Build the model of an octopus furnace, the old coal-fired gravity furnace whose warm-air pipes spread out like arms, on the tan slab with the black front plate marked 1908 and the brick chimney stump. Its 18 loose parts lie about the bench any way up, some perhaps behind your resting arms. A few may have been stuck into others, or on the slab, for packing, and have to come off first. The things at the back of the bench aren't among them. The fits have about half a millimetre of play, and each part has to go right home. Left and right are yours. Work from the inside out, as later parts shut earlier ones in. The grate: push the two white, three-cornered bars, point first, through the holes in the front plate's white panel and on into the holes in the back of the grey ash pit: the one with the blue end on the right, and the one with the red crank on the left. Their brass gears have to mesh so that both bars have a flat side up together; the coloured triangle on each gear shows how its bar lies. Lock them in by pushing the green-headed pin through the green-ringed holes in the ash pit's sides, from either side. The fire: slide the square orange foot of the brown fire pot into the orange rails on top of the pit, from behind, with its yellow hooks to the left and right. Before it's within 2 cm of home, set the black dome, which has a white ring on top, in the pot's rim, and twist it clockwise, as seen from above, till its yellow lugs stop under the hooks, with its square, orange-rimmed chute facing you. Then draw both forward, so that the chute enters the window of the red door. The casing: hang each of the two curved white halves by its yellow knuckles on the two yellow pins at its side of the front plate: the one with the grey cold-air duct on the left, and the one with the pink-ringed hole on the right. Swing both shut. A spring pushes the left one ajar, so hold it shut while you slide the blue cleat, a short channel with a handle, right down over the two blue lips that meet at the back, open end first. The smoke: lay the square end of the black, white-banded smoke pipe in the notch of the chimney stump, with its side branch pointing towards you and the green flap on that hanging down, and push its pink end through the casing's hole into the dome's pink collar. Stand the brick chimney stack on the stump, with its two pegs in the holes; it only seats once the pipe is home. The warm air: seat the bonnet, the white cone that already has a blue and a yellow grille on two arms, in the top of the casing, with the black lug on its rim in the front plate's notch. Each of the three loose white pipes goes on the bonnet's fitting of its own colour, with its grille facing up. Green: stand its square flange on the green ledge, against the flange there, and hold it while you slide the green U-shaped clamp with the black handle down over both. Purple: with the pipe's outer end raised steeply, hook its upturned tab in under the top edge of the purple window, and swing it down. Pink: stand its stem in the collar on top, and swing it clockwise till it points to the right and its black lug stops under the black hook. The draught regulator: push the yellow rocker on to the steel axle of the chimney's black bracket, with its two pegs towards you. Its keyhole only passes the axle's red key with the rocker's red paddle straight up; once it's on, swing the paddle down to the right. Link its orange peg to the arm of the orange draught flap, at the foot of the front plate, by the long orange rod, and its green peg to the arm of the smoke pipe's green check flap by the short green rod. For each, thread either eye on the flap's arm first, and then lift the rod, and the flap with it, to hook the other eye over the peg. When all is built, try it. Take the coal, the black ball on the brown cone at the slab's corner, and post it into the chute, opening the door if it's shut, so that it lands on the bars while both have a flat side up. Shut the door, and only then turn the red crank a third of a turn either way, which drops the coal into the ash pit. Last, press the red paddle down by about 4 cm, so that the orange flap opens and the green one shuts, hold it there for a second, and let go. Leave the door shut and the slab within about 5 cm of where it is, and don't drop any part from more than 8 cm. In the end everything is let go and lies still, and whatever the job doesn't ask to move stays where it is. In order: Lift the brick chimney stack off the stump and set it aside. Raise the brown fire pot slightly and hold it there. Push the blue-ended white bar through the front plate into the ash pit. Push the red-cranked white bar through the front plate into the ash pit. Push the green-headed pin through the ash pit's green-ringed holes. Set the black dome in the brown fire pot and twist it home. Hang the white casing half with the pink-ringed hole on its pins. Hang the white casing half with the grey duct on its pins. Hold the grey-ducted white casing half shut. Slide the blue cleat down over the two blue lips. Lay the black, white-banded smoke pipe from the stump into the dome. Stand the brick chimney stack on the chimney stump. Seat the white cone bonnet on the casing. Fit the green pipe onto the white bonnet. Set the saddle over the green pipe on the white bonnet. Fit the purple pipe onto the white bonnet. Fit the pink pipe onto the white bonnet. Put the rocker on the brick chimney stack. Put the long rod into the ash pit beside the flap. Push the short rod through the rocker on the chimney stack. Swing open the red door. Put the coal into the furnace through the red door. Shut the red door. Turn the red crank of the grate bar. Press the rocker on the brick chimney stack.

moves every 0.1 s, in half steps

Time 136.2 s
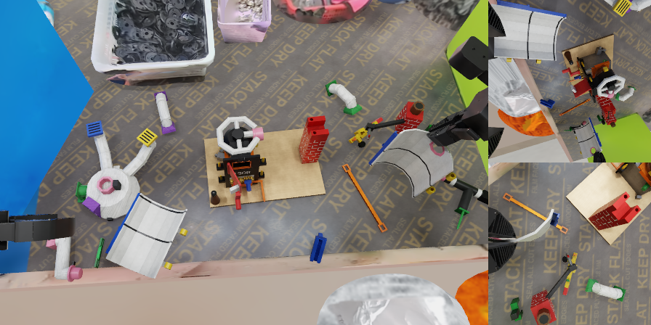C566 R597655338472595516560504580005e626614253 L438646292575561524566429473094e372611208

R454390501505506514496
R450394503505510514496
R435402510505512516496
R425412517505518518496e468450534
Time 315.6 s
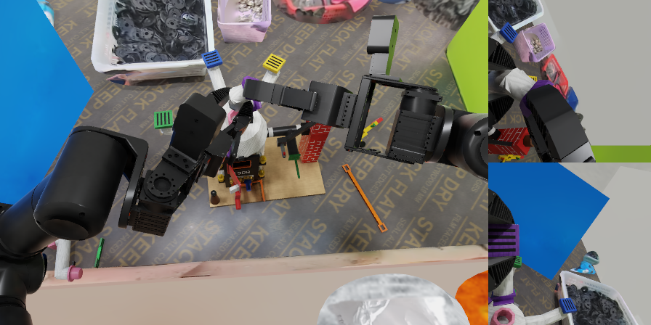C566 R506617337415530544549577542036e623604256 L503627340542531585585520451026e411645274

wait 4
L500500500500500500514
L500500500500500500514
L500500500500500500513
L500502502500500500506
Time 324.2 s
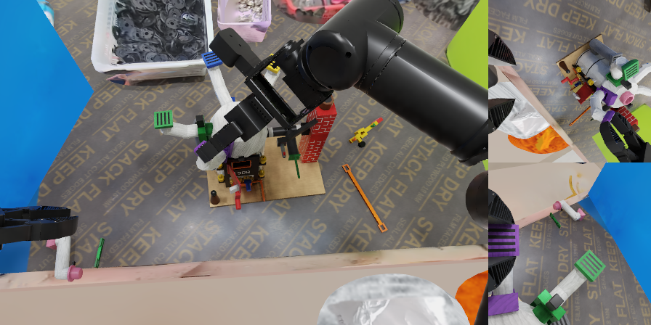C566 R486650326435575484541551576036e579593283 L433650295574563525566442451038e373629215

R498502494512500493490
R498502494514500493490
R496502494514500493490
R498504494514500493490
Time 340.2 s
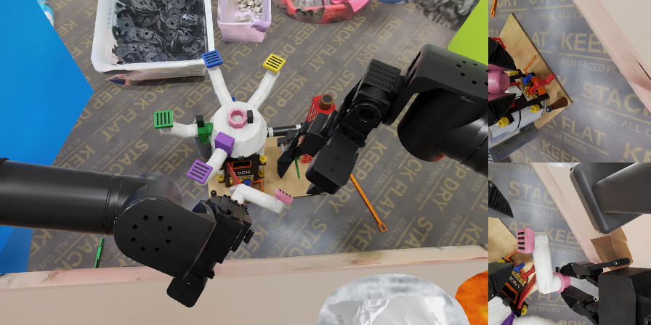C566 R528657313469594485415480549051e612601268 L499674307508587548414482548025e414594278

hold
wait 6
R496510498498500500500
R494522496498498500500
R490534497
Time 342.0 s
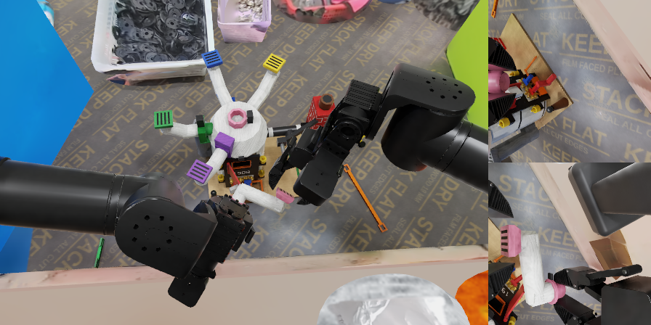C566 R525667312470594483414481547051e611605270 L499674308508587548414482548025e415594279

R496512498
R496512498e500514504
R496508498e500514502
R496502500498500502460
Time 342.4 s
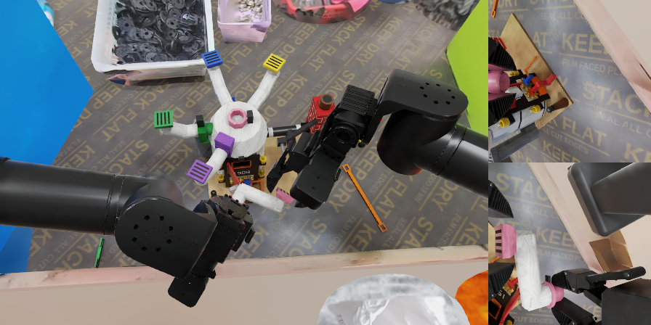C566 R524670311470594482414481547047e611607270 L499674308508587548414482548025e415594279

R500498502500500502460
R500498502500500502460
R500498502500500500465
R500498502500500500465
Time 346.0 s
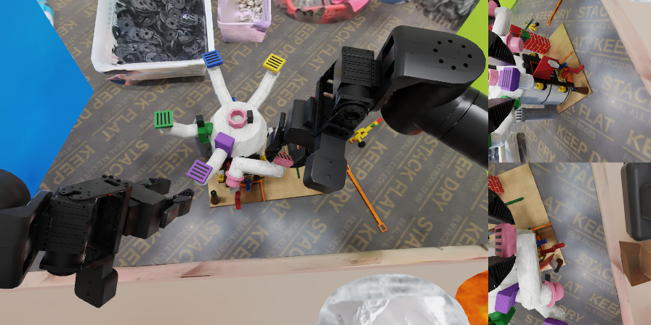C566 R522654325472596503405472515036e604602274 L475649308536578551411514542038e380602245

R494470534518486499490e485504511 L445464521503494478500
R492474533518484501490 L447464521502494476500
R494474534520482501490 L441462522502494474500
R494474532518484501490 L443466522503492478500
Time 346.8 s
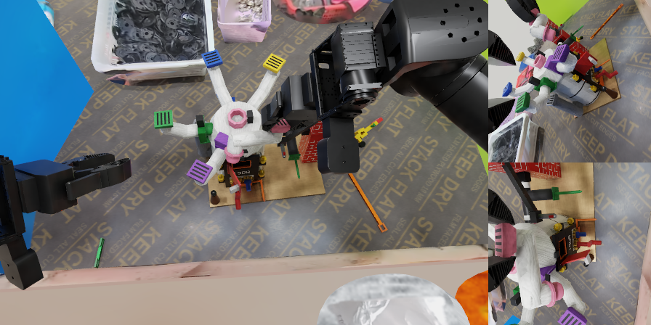C566 R519644338469593522405473483036e598600278 L454635315557561555418543537038e372614223

R494472536520484501490 L439464522502494474500
R494474532518486501490 L443466522502492476500
R494474532518484501490 L443466520503492478500
R494474534520482499490 L441464520502494476500
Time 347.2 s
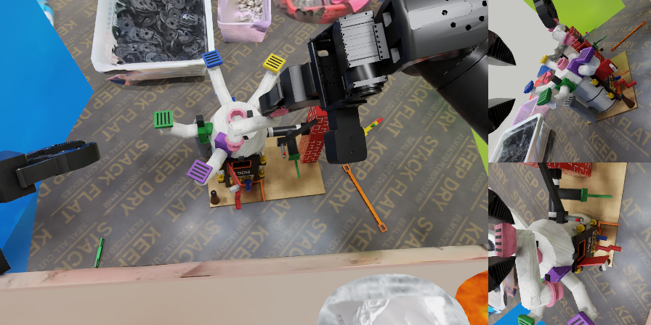C566 R518640344466589530408476468036e594599280 L443628319564550558425556535038e372617218

R494476532518486501490 L441466520503494478500
R492472537522482501490 L467482512501496488500
R493470543526478500490 L488496505
R489472545526476500490
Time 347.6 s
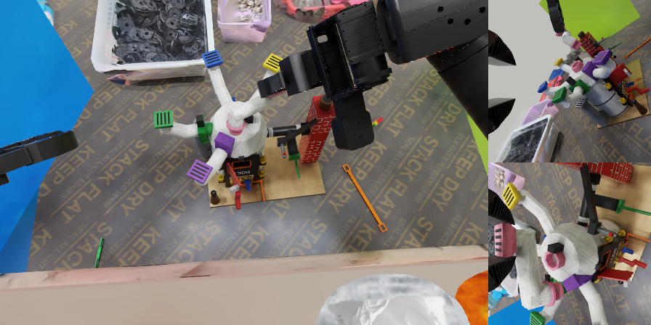C566 R517635351463584539413483454036e591598281 L437624321567544560429561534038e372618216

R489476545526476502490
R487484545526476502490
R488490539526476502490
R487494521516484501490
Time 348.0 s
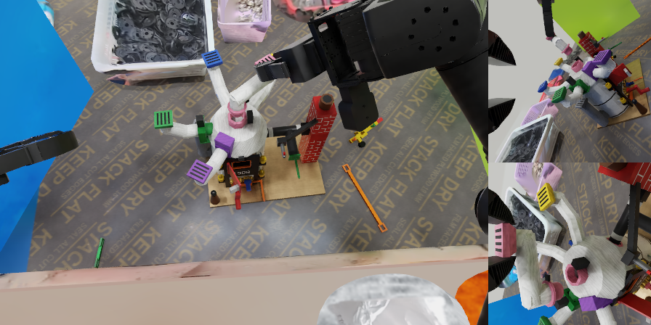C566 R515632361454575548423494436036e589601282 L437625321567544560429561534038e372618216

R495508510508492499490
R497518512506494500490e516500493
R499524510506494500490e520500493
R507520510506496498490
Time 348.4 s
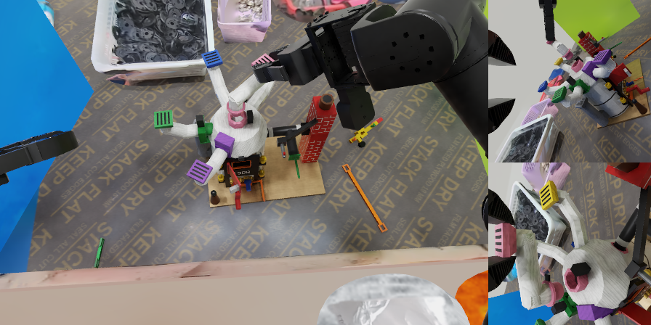C566 R514635363452573549426497432036e591601282 L437625321567544560429561534038e372618216

R502514506
R500514506504498500490
R500514506
R502516506502498500490
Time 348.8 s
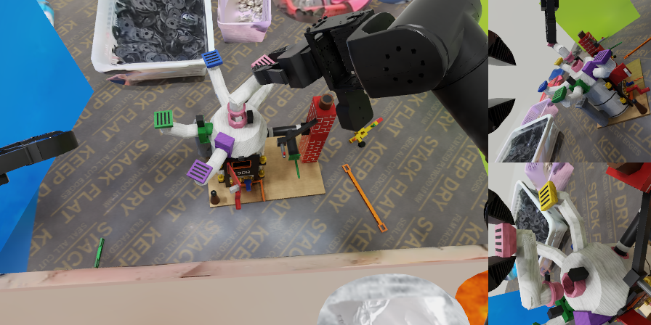C566 R514637365451572550428499431036e593603281 L437625321567544560429561534038e372618216

R502514506504496500490
R502512504
R502508502
R502504502
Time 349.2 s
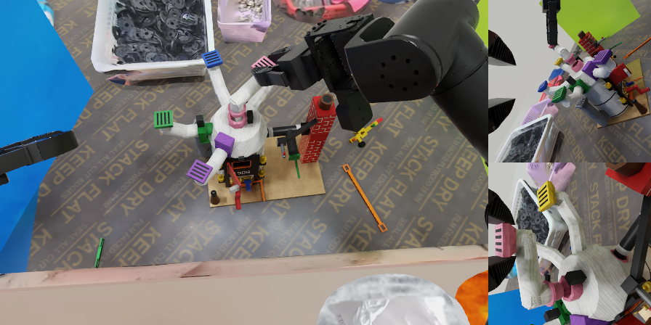C566 R514638365450571550429500430036e594604281 L437625321567544560429561534038e372618216

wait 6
R500504500
R498508500
R498512500498500500490
R500512500
R498512500
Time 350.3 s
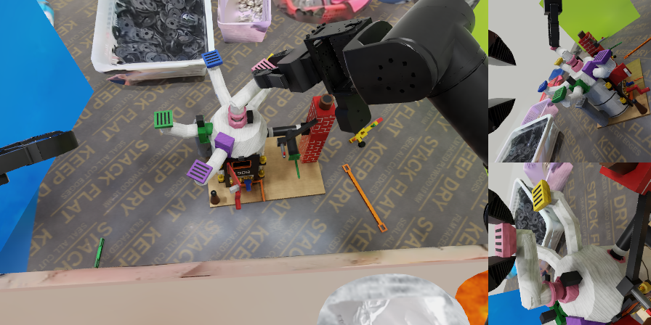C566 R514641365450571550429499430036e594605281 L437625321567544560429561534038e372618216

R498512500
R500512500
R502512500
R500512500
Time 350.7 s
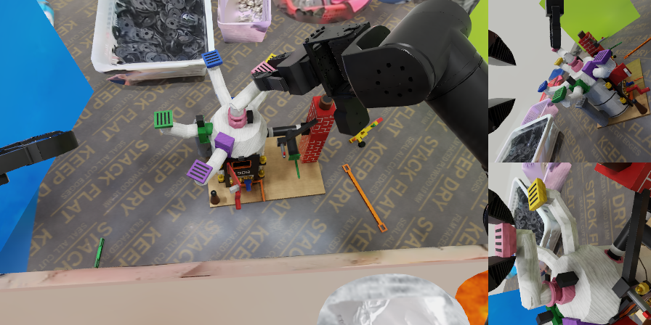C566 R514642365450571550429499430036e594606281 L437625321567544560429561534038e372618216

R500514500
R500512500
R500512500
R500512500
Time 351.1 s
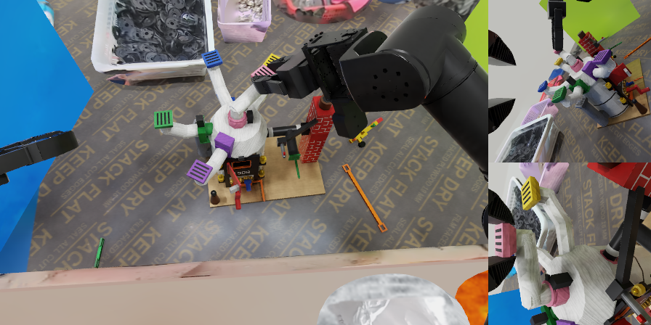C566 R514645365450571549429499430036e595608281 L437625321567544560429561534038e372618216

R500506500
R500502500
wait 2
R506502494500514498490
R513502487500528498490
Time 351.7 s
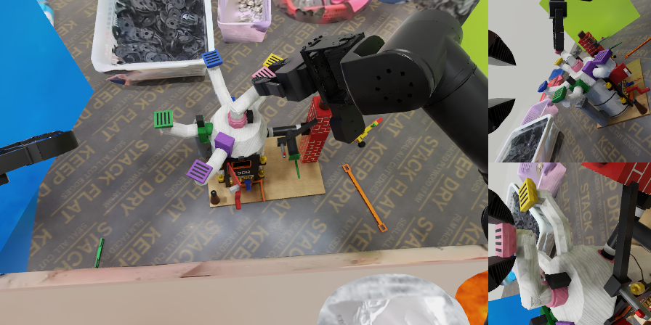C566 R515645365454571553424500435036e595609281 L437625321567544560429561534038e372618216

R515502483500532500490
R515502483500530500490
R513502483500530500490
R511502481500532500490
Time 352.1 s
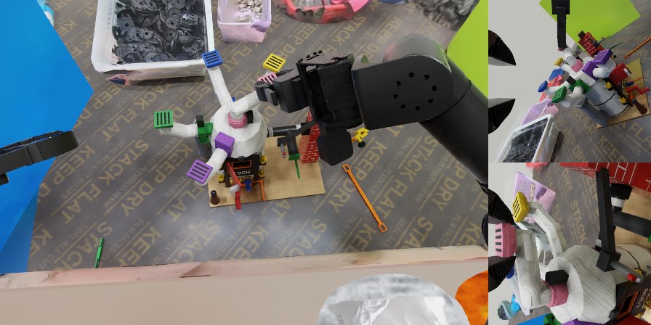C566 R517645362466571561412500452036e597613280 L437625321567544560429561534038e372618216

R511502481500532500490
R509502481500530500490
R507502482500528500490
R505502484500524500490
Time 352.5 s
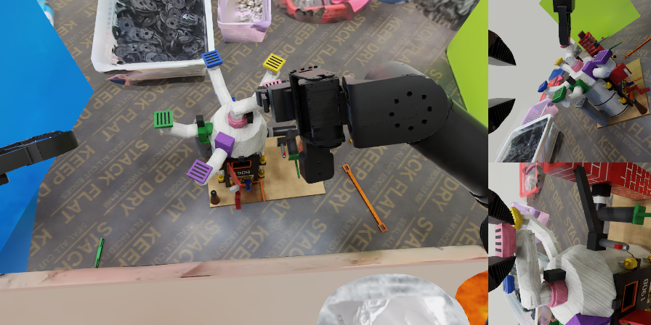C566 R519645357482571568403499475036e598616279 L437625321567544560429561534038e372618216

R503502486500520500490
R503502488500518500490
R501502488500518500490
R501500488500518498490
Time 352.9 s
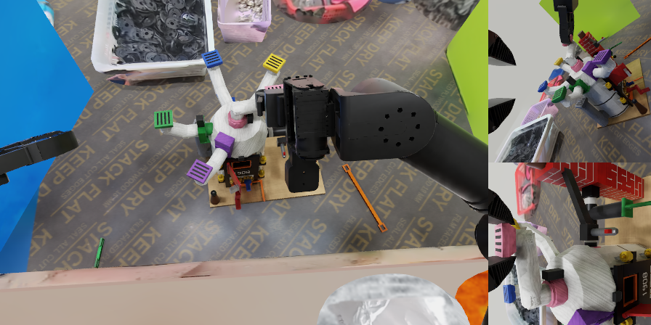C566 R520646355490571569401499487036e598618280 L437625321567544560429561534038e372618216

R501500490500514498490
R500502496500506500490
hold
hold
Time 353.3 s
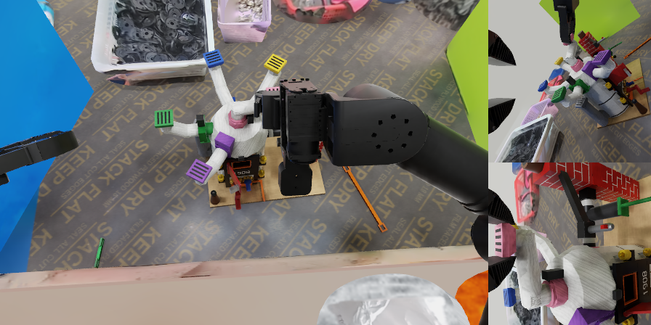C566 R520645354495571570400500493036e597619280 L437625321567544560429561534038e372618216

hold
R500502500500500500516
R500502500500500500516
R500502498498500500514
R498498500500500500506
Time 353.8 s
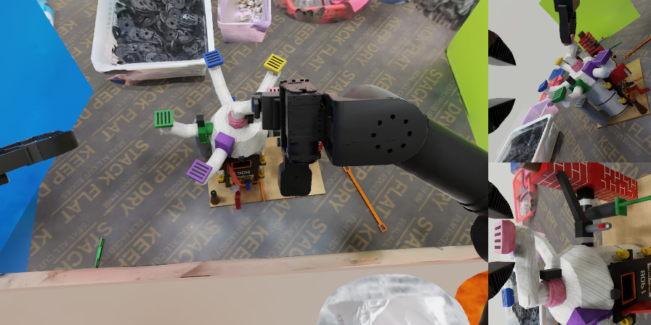C566 R520646354495572570400500493049e597619280 L437625321567544560429561534038e372618216

hold
hold
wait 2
R501492492
R503484484
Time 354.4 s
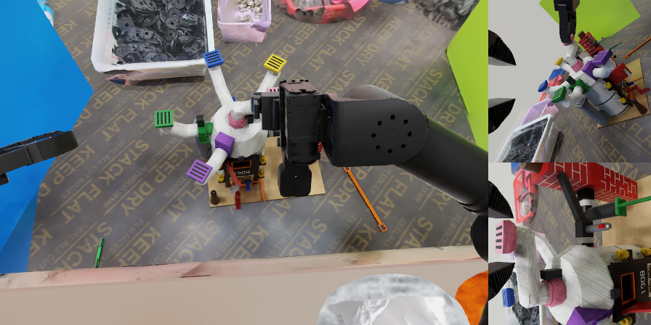C566 R520645353495572569400500493050e597619280 L437625321567544560429561534038e372618216

R502468472
R502456464
R500468476
R499486492e508482496
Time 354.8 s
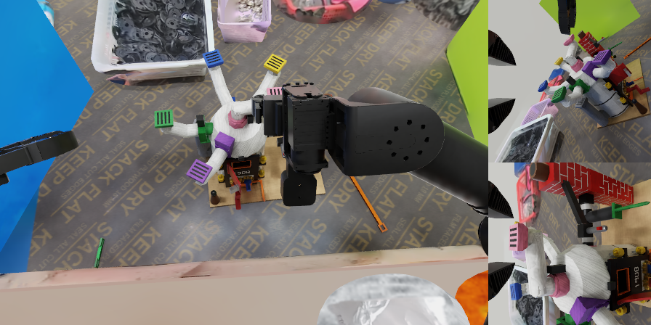C566 R520640348495572570400500493050e599617279 L437625321567544560429561534038e372618216

Re506486496
hold
hold
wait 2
R515508485494504506500
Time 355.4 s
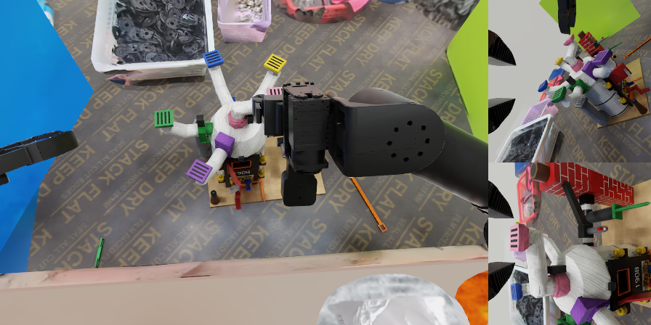C566 R521640347495572569400499493050e600615278 L437625321567544560429561534038e372618216

R532514468489508511500
R550526463485514513496
R552532463483516515500
R546530471487514513500e548500463
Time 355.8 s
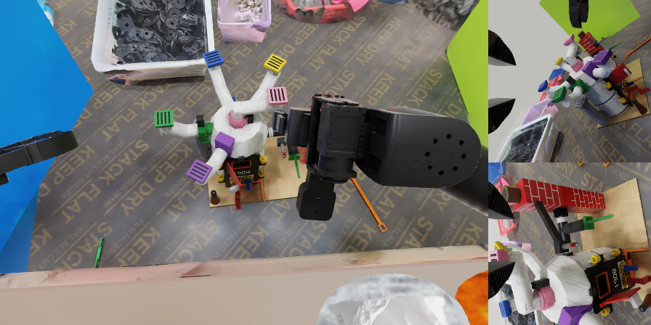C566 R529644341494578563400490502048e607618273 L437625321567544560429561534038e372618216

R547534483487516513500e546498461
R553542489487518513500
R548542493487516513500
R546546497487516513500
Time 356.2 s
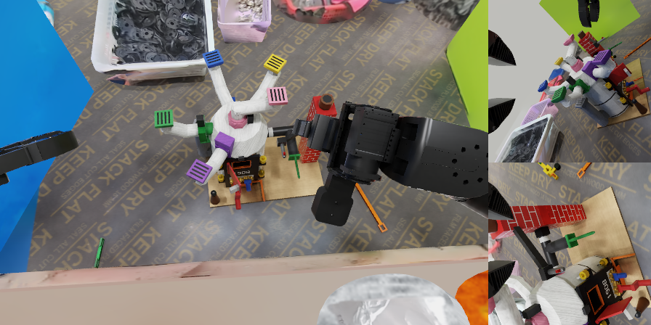C566 R539652338492583556403481516046e616620265 L437625321567544560429561534038e372618216

R550546505489518515500
R550548505489518513500
R551548507489518511500
R551550513491520513500
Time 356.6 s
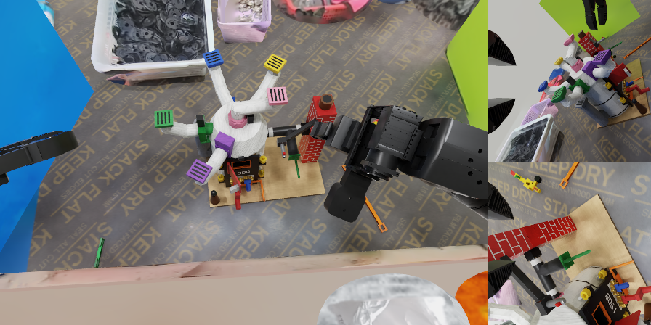C566 R549661340491586551408473529046e621623259 L437625321567544560429561534038e372618216

R555552515491522513500
R553554515491520511500
R551556519493520510500
R551558521493522510500
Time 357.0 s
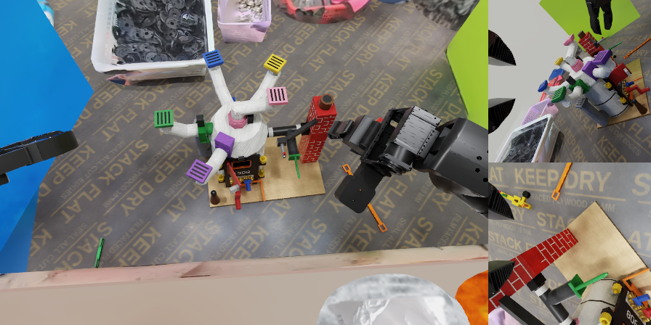C566 R559671343490587548416467543046e624625254 L437625321567544560429561534038e372618216

R552558523493522508500
R552558525492520506500
R552558525494520506500
R533536514496514504500
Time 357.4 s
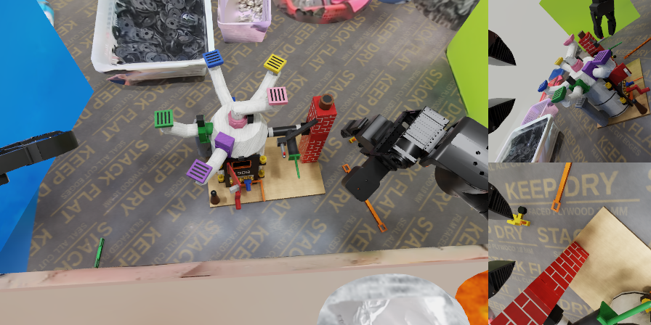C566 R567680348492588546424465554046e625628253 L437625321567544560429561534038e372618216

R529538516496514504500
R536544528498516504500
R544558531496518504500
R527536518496512502500
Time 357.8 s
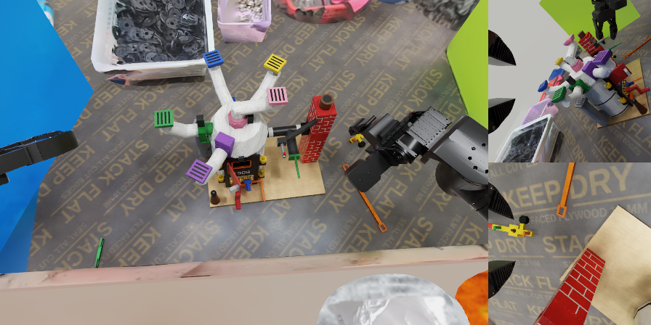C566 R574688353494589545432463563046e624630253 L437625321567544560429561534038e372618216

R526536524498510502500
R528542536498512502500
R534552538496516502500e479530519
R522536525498510502500e485524513
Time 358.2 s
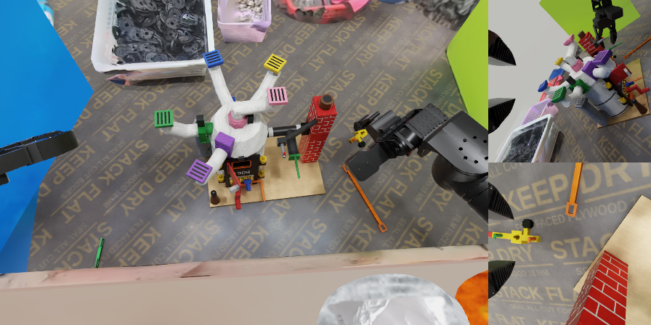C566 R579695359496589545437463568046e621633256 L437625321567544560429561534038e372618216

R517528521500508502500
R518522525500508500500
R513524523498506500500
R511522517498504500500
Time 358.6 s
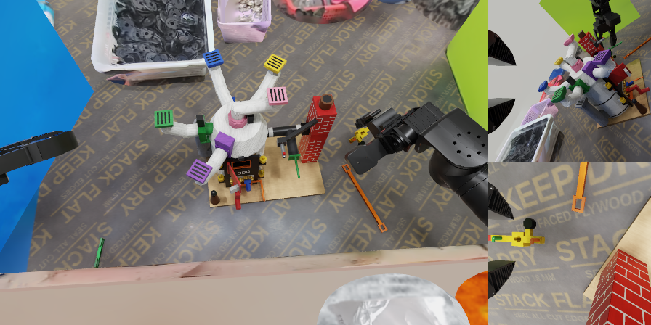C566 R582700364497590544441463572046e619636259 L437625321567544560429561534038e372618216

R511514515500504500500
R509510513
R507510512500504500500
R507510510
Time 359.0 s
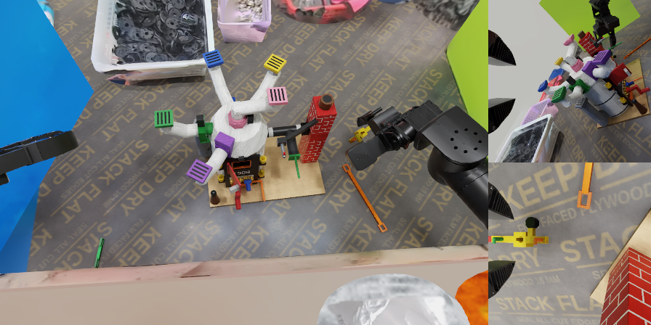C566 R584702366498590544443462573046e617637260 L437625321567544560429561534038e372618216

R504508508
R506508508500502500500
R505508510
R502506506
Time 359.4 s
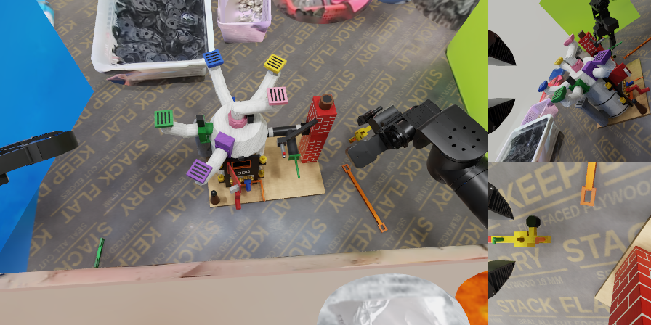C566 R585704368498590545444462574046e616637261 L437625321567544560429561534038e372618216

hold
hold
hold
R500510504
R501518508
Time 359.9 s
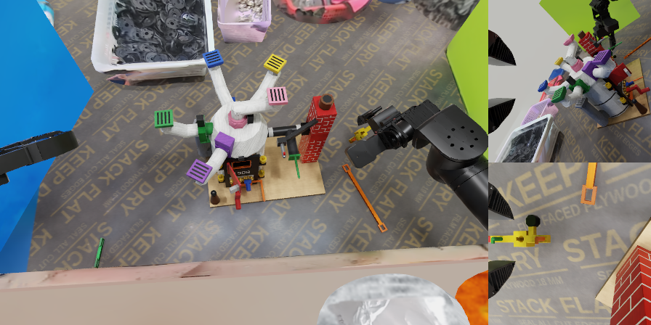C566 R585705368498589545444462574046e615638262 L437625321567544560429561534038e372618216

R501526512
R501530512
R501528510500502500500
R502518504
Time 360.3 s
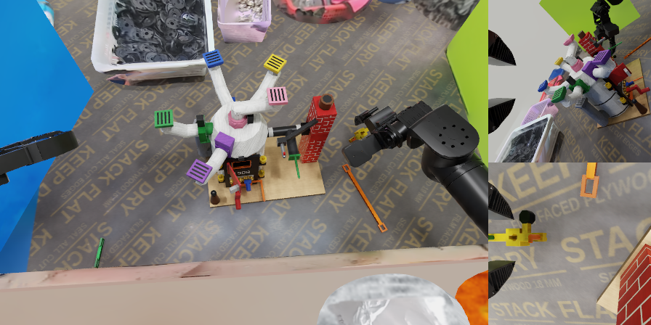C566 R585709371498589545444462574046e613639264 L437625321567544560429561534038e372618216

R502516502
R502516504
R500518504
R500516502
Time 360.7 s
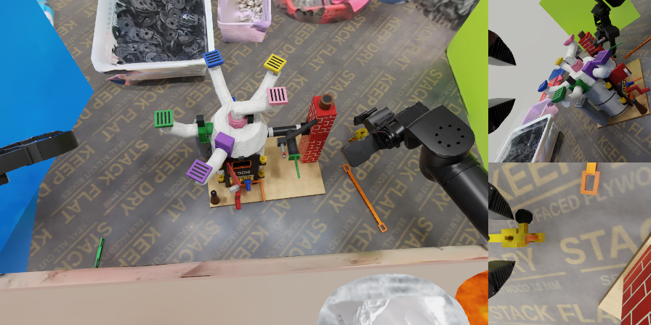C566 R585712372498589545445461574046e612640265 L437625321567544560429561534038e372618216

R500516502
R500516502
R500514502
R500510500498500500460
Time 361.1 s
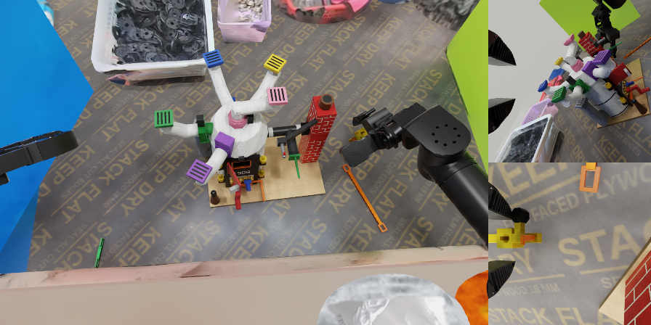C566 R585713373499589545445462574046e610640265 L437625321567544560429561534038e372618216

R500506498498500500460
R500502498500500500462
R500502498500500500479
R502502498500500500479
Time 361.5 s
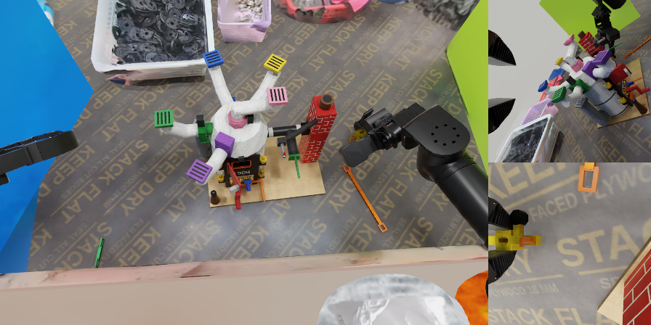C566 R585714373498589545445462574022e610641266 L437625321567544560429561534038e372618216

R502502500500500500479
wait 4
R502476496502500500490
R504448494504498498490
R511416481517494491490
R514396471527490484490
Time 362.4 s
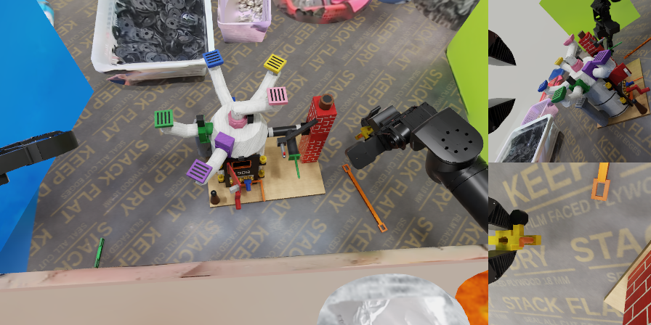C566 R588703370502586552441459570022e617637260 L437625321567544560429561534038e372618216

R513404455531488480490
R505414454531486480490
R489430451531484480490
R479436451531486480490
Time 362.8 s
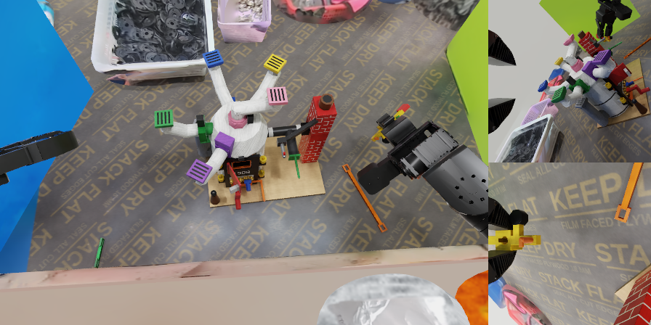C566 R590686361509571570429456554022e628632246 L437625321567544560429561534038e372618216

R461450448529486480490
R455458449529486480490
R451462447529486480490
R455462447529486480490
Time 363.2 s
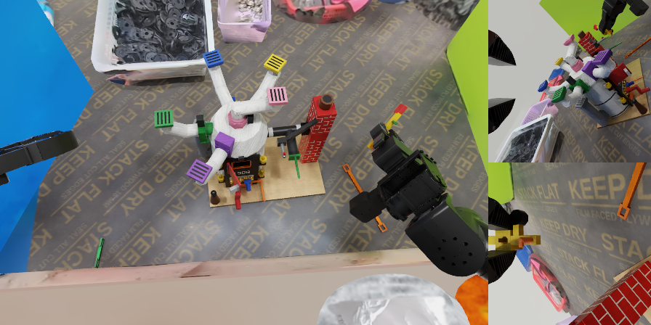C566 R582676352512551585418457537022e632630238 L437625321567544560429561534038e372618216

R451464447529486480490
R451466447529488480490
R447472449527488480490
R445476451525488482490
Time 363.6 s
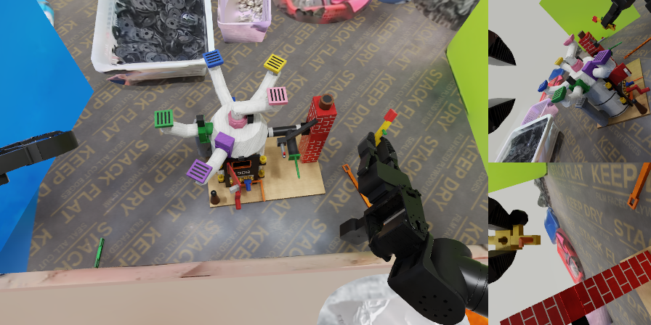C566 R572668343510529595409465521022e632632234 L437625321567544560429561534038e372618216

R462486468515492489490
R462486468515492489490e496526494
R454474463525492484490e494532494
R460484468517494491490
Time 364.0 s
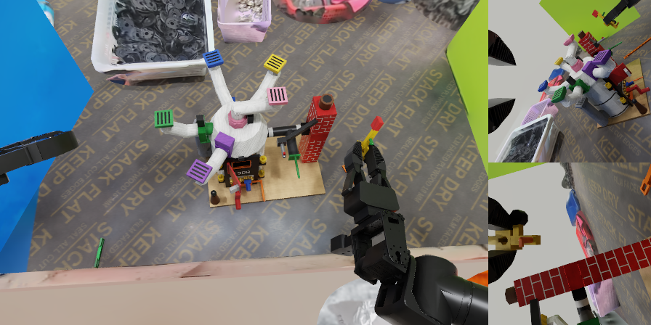C566 R564664336507514599405472511022e631637234 L437625321567544560429561534038e372618216

R460488470515492491490
R452476465523490485490
R458488469515492487490
R454496473513494491490
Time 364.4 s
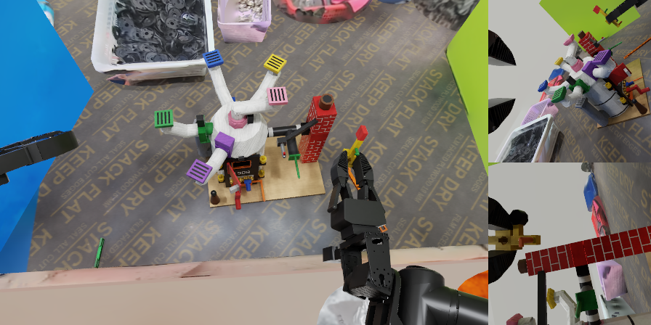C566 R557661331502502600402479503022e630640234 L437625321567544560429561534038e372618216

R442494472519494489490
R432502468517492487490
R434504472517492487490
R434504474517492489490
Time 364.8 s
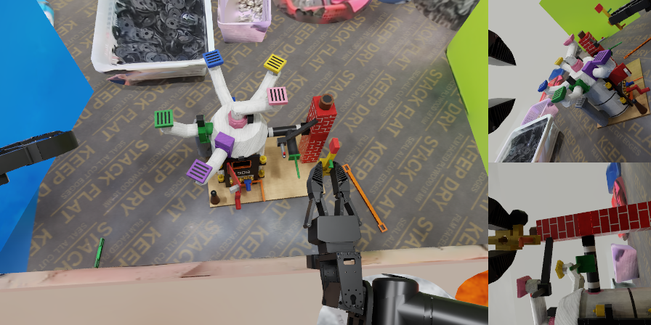C566 R542659324496486599401490494022e625649238 L437625321567544560429561534038e372618216

R440508476513494491490
R455506483510496493490e474538502
R464504498508498494490e476534504
R471500512508498496490
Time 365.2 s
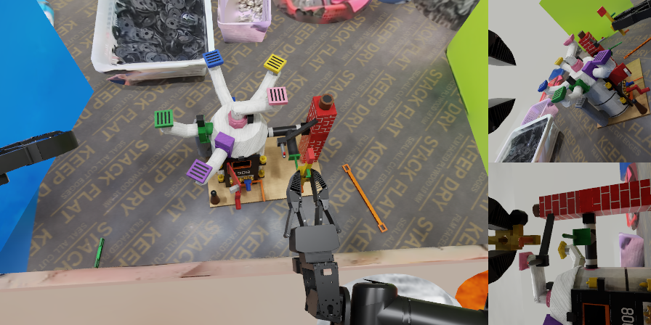C566 R533661322492480598401496491022e620656240 L437625321567544560429561534038e372618216

R473496514508498498490
R479496513506498498490
R483496511506498498490
R487496509
